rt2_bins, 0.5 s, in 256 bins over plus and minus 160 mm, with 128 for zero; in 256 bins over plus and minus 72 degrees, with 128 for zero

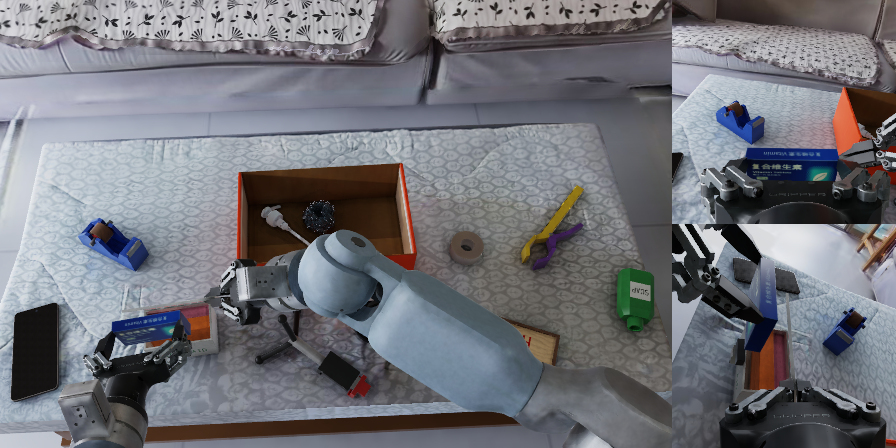R 515 174 114, 24 66 -71, 92 7 38, 4. L 458 247 159, 86 4 -51, 10 -99 10, 93. Camera 116 -3 967, 52 -2 -85, -5 -100 0

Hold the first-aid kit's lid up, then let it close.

0 129 129 130 128 128 128 255 138 118 107 128 131 131 30
